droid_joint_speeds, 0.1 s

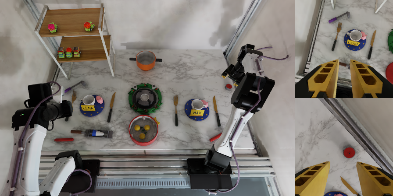R joints -21 134 118 -62 3 21, 460 -505 72, 16 -11 -98, -69 -72 -3, 55. L joints 11 49 51 -59 -1 0, 220 342 200, 55 10 -83, 18 -98 0, 21. Camera -109 -6 850, 50 -1 -86, -1 -100 1

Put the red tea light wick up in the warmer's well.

[0.00, -0.01, -0.01, 0.01, 0.00, -0.01, 0.40, 0.00, 0.00, 0.00, 0.00, 0.00, 0.00, 0.76]
